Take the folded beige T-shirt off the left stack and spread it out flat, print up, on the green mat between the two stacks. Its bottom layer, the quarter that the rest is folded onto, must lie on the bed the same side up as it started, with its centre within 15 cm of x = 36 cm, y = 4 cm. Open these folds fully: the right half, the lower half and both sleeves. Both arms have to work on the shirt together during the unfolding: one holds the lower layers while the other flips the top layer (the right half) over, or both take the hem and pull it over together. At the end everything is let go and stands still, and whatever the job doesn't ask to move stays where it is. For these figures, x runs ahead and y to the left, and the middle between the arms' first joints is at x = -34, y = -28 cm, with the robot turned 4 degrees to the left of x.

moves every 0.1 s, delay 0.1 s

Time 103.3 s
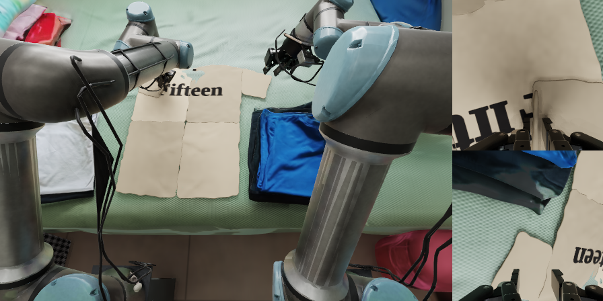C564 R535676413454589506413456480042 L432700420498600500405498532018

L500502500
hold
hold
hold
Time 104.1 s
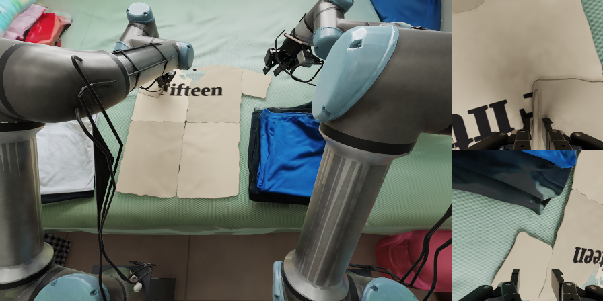C564 R535676413454589506413456480042 L432701421498600500405498532017

hold
L499498498499500500492
L499498498499500500493
L499498498499500500493
L499498498
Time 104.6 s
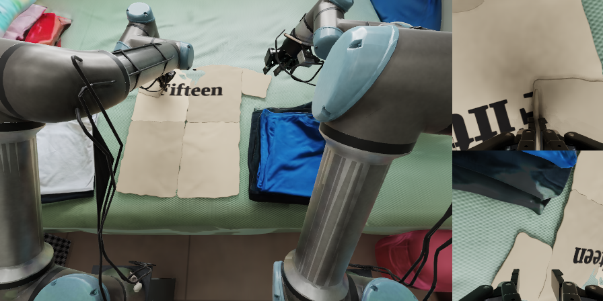C564 R535676413454589506413456480042 L432700421498600501405498532006

L499499498
L499499499
hold
L499493499500500494494
L499487499499500487494
L498481499499500481494
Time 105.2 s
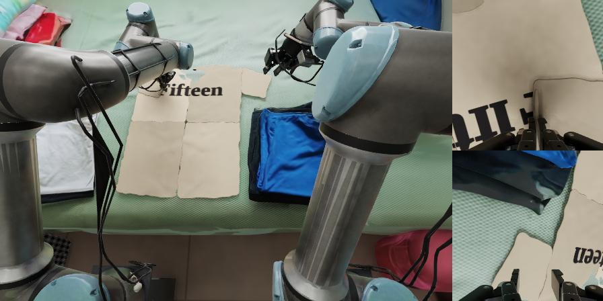C564 R535676413454589506413456480042 L432700420499600500405499532006

L497476500499500477494
L496473501499500475494
L495472501499500474494
L494472501499500474494
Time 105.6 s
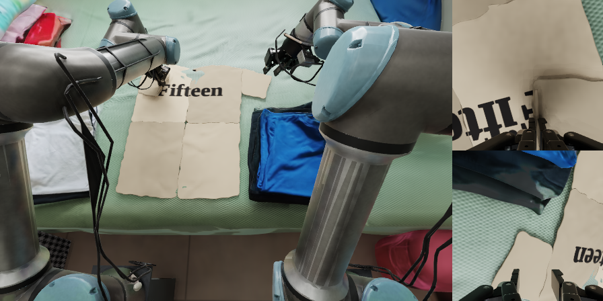C564 R535676413454589506413456480042 L432696420516599499406516532006

L492471502499500473494
L492474502499500475494
L491477502499500477494
L493484501500500484494
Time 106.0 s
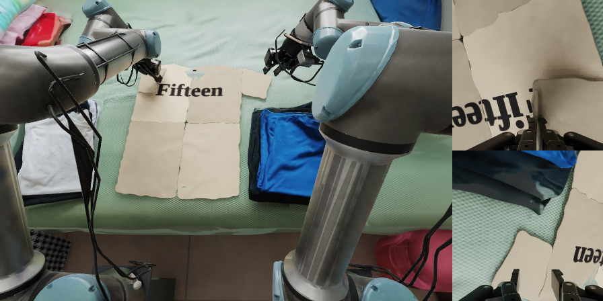C564 R535676413454589506413456480042 L430690420537593498412536531006

L495489501500500489494
L497493500500500494494
L498495500
L499497500
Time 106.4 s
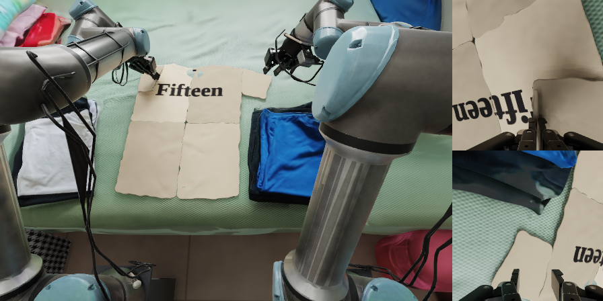C564 R535676413454589506413456480042 L429687420547588497417546531006

L499498500
L499498500
hold
L496494501500500494494
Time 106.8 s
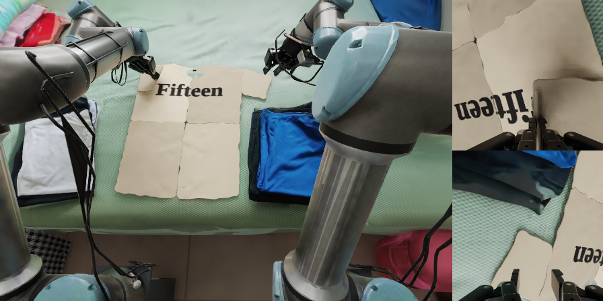C564 R535676413454589506413456480042 L429687420548588497417546531006

L494489501500500488494
L490485501499500482494
L488483501499500477494
L486482501499500475494
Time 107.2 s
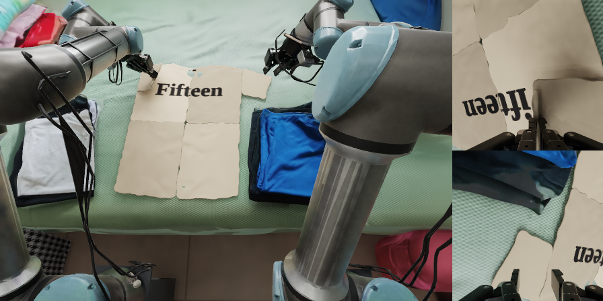C564 R535676413454589506413456480042 L428685421555583497421553531006

L485482501499500474494
L484483501499500473494
L482484501499500473494
L481485501498499473494
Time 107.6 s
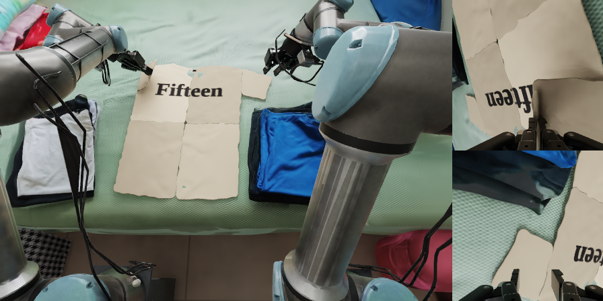C564 R535676413454589506413456480042 L424680421572569496435569531006

L480486502498499473494
L480487502498499473494
L479488502499499473494
L479489502499500474494
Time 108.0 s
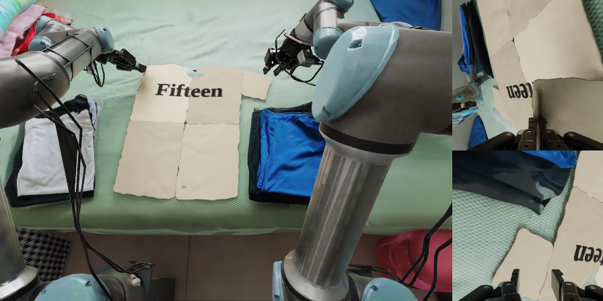C564 R535676413454589506413456480042 L419677421586551495452583529006

L478490502499500474494
L481493502499500478494
L484495502499499481494
L488497501499499486494
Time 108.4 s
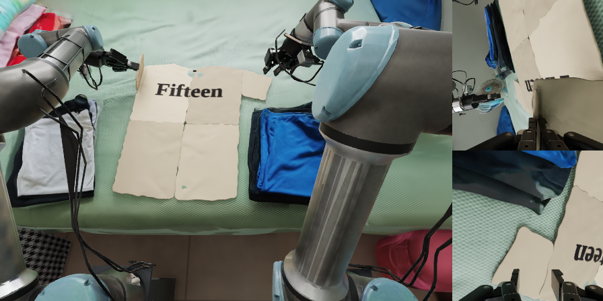C564 R535676413454589506413456480042 L414674421595532495471591529006

L491498501499499489494
L493499500500500492494
L495499500500500494494
L497500500500500497536
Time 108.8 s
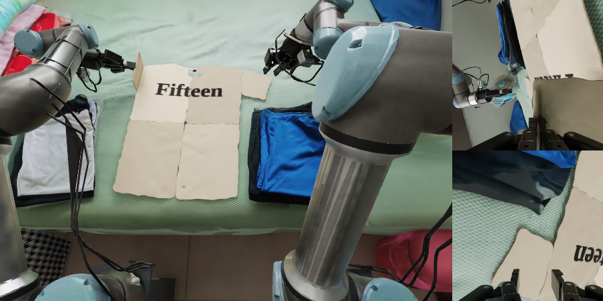C564 R535676413454589506413456480042 L412673421597522495480594528006

L499500500500500498536
L500501500500500499536
L500501500500500500536
L500501500500500500522
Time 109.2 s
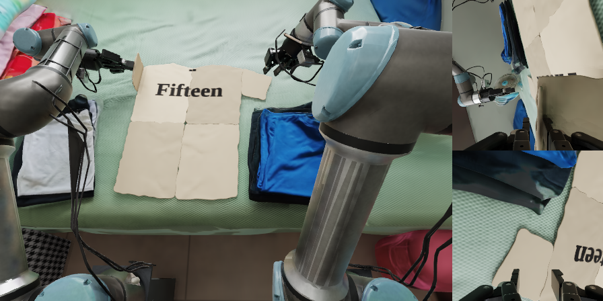C564 R535676413454589506413456480042 L411673422598520496482594528026

L500501499500500500508
hold
hold
hold
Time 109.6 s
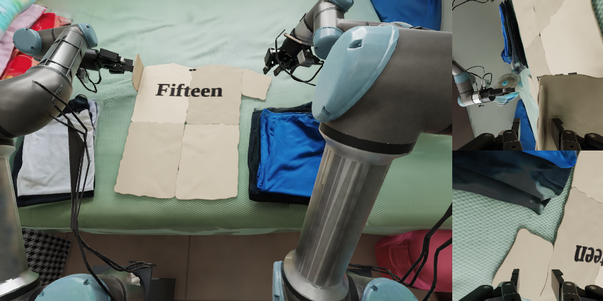C564 R535676413454589506413456480042 L411673421598520496482594528041

hold
hold
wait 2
L500499501500500504500
L500499501500500508500
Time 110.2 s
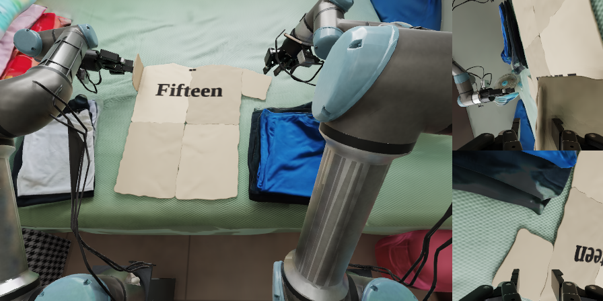C564 R535676413454589506413456480042 L411674421598520496482594528042

L499500501501500516500
L499501501501500523500
L500502501501500528500
L500503501502500532500
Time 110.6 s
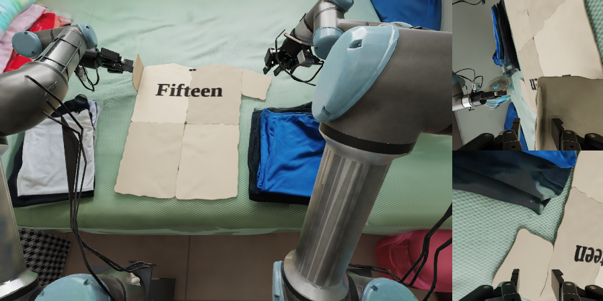C564 R535676413454589506413456480042 L411674421595530495472592528042

L500504501502500534500
L500505501502499535500
L500505502502499535500
L499505502502499535500
